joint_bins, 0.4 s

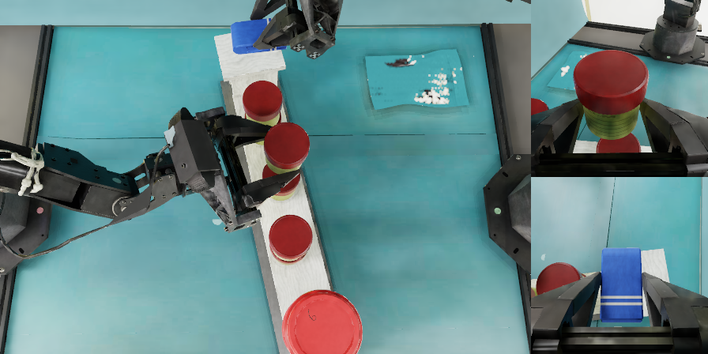R joints -34 9 -1 37 52 -57, 208 10 257, -9 69 -72, 99 12 0, 39. L joints -6 0 38 -48 -34 39, 38 -17 226, 33 -91 -23, -94 -33 -4, 51. Camera -166 1 797, 29 1 -96, 0 -100 -1

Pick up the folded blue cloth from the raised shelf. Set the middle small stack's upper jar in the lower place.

137 102 143 126 138 132 94 102 145 97 45 68 182 138
